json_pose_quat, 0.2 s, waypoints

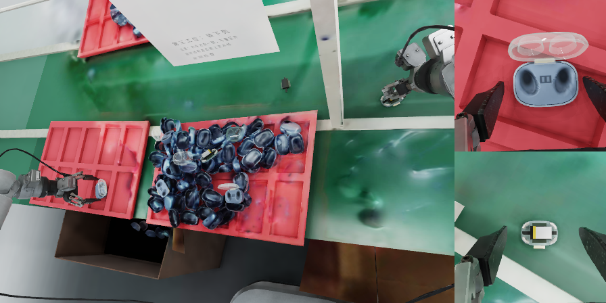R 700 -313 95, 40 23 -89, 50 -87 0, 70. L 386 639 34, 12 -35 -93, -94 -34 0, 73. Camera 304 -200 861, 25 38 -89, 11 -93 -36
{"right": {"position": [0.700, -0.313, 0.095], "rotation": [0.060, -0.938, -0.252, -0.229], "gripper": 0.070}, "left": {"position": [0.386, 0.639, 0.034], "rotation": [0.108, 0.804, -0.564, 0.153], "gripper": 0.073}}

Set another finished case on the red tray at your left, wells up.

{"right": {"rotation": [0.060, -0.938, -0.253, -0.228]}, "left": {"position": [0.387, 0.638, 0.035], "rotation": [0.110, 0.804, -0.564, 0.154], "gripper": 0.075}}
